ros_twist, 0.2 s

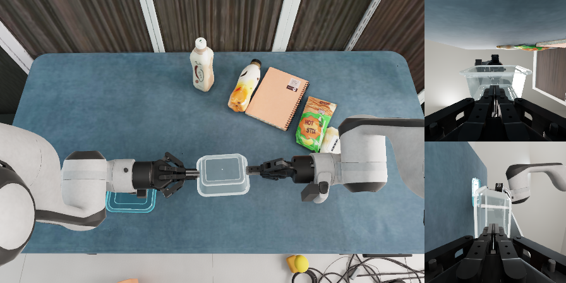R 462 -109 104, -2 100 -5, -2 5 100, 1. L 448 56 104, 7 -99 -8, 100 6 2, 1. Camera 198 -20 873, 41 3 -91, 3 -100 -2

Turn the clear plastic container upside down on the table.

right_twist: {linear: {x: -0.053, y: 0.063, z: -0.054}, angular: {x: -0.32, y: -0.01, z: 0.02}}
right_gripper: {position: 0.000}
left_twist: {linear: {x: -0.052, y: 0.055, z: -0.057}, angular: {x: 0.32, y: -0.01, z: -0.01}}
left_gripper: {position: 0.000}
